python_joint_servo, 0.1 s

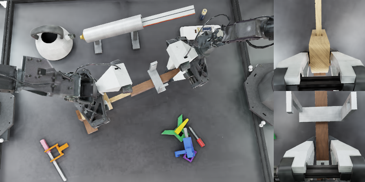R joints -27 0 49 57 28 -94, 72 -124 63, -19 55 -81, 94 34 1, 22. L joints -3 6 24 3 53 -24, -7 94 89, 4 -11 -99, -94 -34 0, 30. Camera -164 -5 782, 26 -2 -97, -7 -100 0
right.servo_j([-0.478, 0.006, 0.851, 0.992, 0.491, -1.638])
right.gripper.move(0.022)
left.servo_j([-0.045, 0.107, 0.425, 0.051, 0.930, -0.415])
left.gripper.move(0.030)

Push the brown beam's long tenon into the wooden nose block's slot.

right.servo_j([-0.447, 0.017, 0.836, 0.982, 0.468, -1.607])
right.gripper.move(0.018)
left.gripper.move(0.026)
